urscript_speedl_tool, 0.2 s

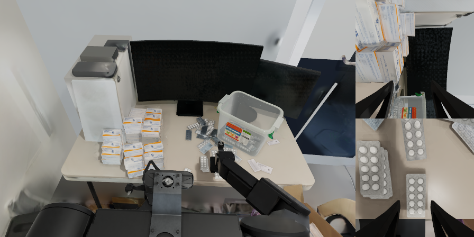R 210 909 606, 2 95 31, 100 0 -5, 45. L -100 785 532, -15 4 99, 2 -100 4, 56. Camera 945, 1 69 73, 100 -1 0

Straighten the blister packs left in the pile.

speedl(in_tool([-0.009, 0.010, 0.040, -0.01, -0.29, 0.00]), a=5) # right
rq_move(139) # right
speedl(in_tool([0.000, 0.000, 0.000, 0.00, 0.00, 0.00]), a=5) # left
rq_move(111) # left
